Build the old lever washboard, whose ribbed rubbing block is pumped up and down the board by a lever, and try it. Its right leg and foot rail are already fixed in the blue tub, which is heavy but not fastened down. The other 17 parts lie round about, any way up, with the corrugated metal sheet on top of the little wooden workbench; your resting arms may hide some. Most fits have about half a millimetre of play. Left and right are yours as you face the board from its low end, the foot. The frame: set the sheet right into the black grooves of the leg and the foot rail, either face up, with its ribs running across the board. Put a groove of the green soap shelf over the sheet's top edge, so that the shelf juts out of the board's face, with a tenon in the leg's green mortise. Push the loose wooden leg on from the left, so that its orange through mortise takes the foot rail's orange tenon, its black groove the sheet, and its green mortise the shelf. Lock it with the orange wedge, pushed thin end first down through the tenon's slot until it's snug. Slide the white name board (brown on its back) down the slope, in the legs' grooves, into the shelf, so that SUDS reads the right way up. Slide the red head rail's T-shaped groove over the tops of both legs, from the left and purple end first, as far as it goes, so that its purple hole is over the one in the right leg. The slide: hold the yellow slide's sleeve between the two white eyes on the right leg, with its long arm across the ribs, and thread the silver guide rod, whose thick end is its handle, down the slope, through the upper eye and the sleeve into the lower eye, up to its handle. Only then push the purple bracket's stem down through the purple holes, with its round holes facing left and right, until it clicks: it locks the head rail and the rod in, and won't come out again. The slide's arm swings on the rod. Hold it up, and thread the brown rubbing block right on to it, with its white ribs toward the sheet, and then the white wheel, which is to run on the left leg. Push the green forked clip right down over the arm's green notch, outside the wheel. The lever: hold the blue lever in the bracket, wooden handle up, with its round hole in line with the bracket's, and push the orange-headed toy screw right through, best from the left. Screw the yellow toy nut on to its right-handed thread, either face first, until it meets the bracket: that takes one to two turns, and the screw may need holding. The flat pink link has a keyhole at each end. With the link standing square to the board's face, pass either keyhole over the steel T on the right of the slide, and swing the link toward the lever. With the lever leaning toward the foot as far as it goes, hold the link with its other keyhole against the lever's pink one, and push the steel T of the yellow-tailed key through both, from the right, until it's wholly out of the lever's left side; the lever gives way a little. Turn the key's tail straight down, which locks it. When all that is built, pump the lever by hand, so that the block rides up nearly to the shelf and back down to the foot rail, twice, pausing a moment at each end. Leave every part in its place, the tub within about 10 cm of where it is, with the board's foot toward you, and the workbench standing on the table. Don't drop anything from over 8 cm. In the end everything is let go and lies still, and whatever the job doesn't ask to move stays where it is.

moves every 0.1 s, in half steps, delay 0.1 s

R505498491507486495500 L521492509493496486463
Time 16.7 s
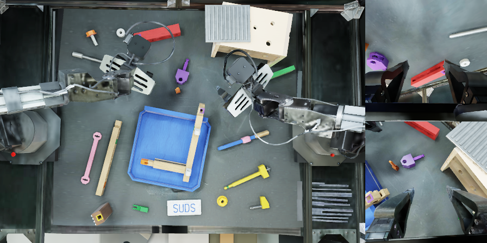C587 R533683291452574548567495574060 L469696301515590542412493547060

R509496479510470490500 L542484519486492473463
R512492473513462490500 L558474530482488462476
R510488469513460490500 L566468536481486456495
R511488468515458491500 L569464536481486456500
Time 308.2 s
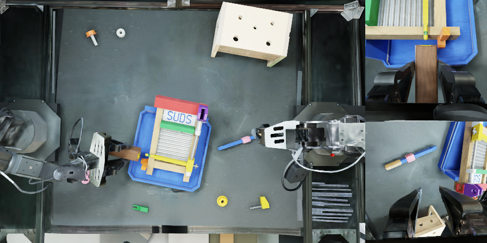C587 R553676253462593500408462494032 L464697237562576519482537409036

L514512501
L513508500
L511504499
L511502499
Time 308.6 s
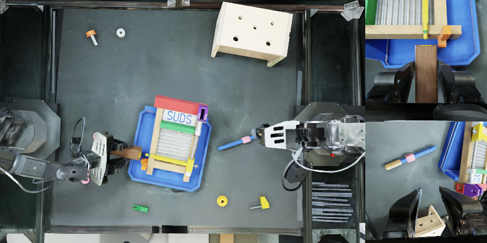C587 R553676253462593500408462494032 L464698237561577519482537409036

L511504499
L511504499
L509502502
L504502501
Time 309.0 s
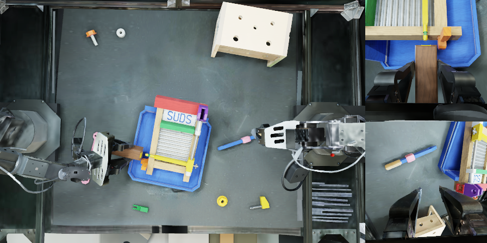C587 R553676253462593500408462494032 L465699237561577519482538409036

hold
hold
hold
hold
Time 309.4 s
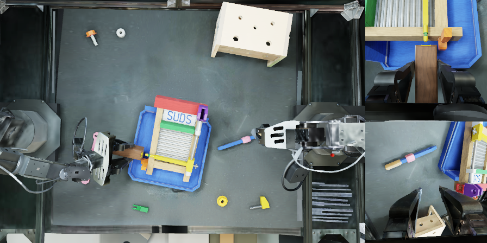C587 R553676253462593500408462494032 L466699237561577520482538409036

hold
L504500501
L507502504498500499490
L510502500
L511500499
L508500496
L504500498
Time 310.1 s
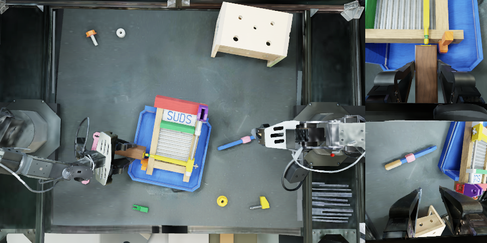C587 R553676253462593500408462494032 L467699237562576519482537409036

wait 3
L503500500
L506500499
L506498499498502499490
L507498498
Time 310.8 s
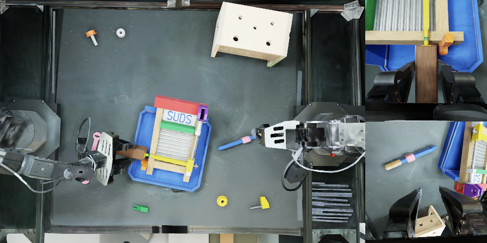C587 R553676253462593500408462494032 L468699237562576519482537409036

L511498499
L514498499
L510500498
L504500498
